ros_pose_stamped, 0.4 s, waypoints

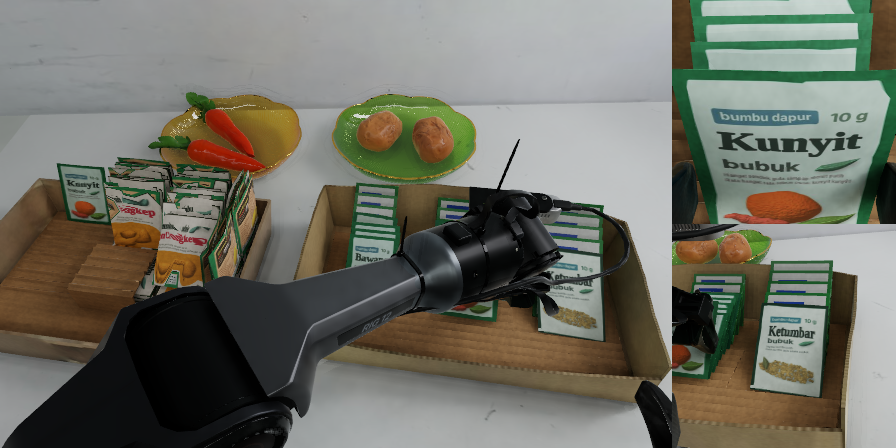R 178 -280 140, 96 7 -27, 5 -100 -8, 100. L 365 -134 48, 45 -11 -89, -20 -98 2, 75. Camera 6 22 530, 70 1 -72, -1 -100 -2
right_pose: {position: {x: 0.1782, y: -0.2803, z: 0.1403}, orientation: {x: -0.796, y: 0.004, z: -0.604, w: 0.045}}
right_gripper: {position: 0.0998}
left_pose: {position: {x: 0.3653, y: -0.1337, z: 0.0479}, orientation: {x: 0.966, y: -0.095, z: 0.238, w: 0.031}}
left_gripper: {position: 0.0754}

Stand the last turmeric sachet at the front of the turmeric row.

right_pose: {position: {x: 0.1782, y: -0.2804, z: 0.1404}, orientation: {x: -0.796, y: 0.003, z: -0.604, w: 0.045}}
left_pose: {position: {x: 0.3633, y: -0.1327, z: 0.0493}, orientation: {x: 0.966, y: -0.096, z: 0.237, w: 0.027}}
left_gripper: {position: 0.0893}
